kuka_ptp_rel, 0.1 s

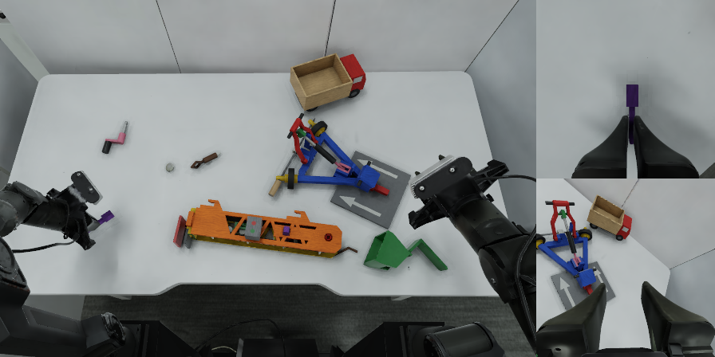R joints 14 48 -35 -14 27 -21, 271 -265 267, 82 9 -57, 42 -76 49, 37. L joints 33 96 -40 -21 38 98, 241 398 48, 14 -14 -98, -75 -66 -1, 5. Camera 2 -3 847, 40 2 -92, 1 -100 -2

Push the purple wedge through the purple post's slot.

R: PTP_REL {A1 0.45, A2 1.61, A3 0.18, A4 -1.40, A5 -2.78, A6 0.09}
R: GRIP(36.1)
L: PTP_REL {A1 -2.89, A2 -0.32, A3 -0.21, A4 1.91, A5 -0.48, A6 -2.55}
L: GRIP(0.0)
